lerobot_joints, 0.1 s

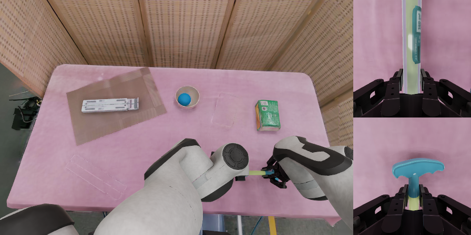R joints -2 7 -22 -152 32 146 -12, 353 -380 50, -2 28 -96, -100 -8 0, 17. L joints -54 18 4 -133 -2 151 -7, 337 -151 67, 1 0 -100, -100 -6 -1, 27. Camera 226 -7 869, 39 2 -92, 8 -100 1
{"right_j1.pos": -2.1, "right_j2.pos": 6.7, "right_j3.pos": -21.8, "right_j4.pos": -152.1, "right_j5.pos": 31.8, "right_j6.pos": 146.0, "right_j7.pos": -12.0, "right_grip.pos": 20, "left_j1.pos": -53.8, "left_j2.pos": 17.7, "left_j3.pos": 3.8, "left_j4.pos": -132.9, "left_j5.pos": -2.0, "left_j6.pos": 150.7, "left_j7.pos": -7.3, "left_grip.pos": 32}

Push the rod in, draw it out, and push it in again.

{"right_j1.pos": -0.4, "right_j2.pos": 4.0, "right_j3.pos": -20.7, "right_j4.pos": -154.5, "right_j5.pos": 31.8, "right_j6.pos": 146.3, "right_j7.pos": -8.4, "right_grip.pos": 0, "left_j1.pos": -53.8, "left_j2.pos": 17.7, "left_j3.pos": 3.8, "left_j4.pos": -132.9, "left_j5.pos": -2.0, "left_j6.pos": 150.7, "left_j7.pos": -7.3, "left_grip.pos": 0}
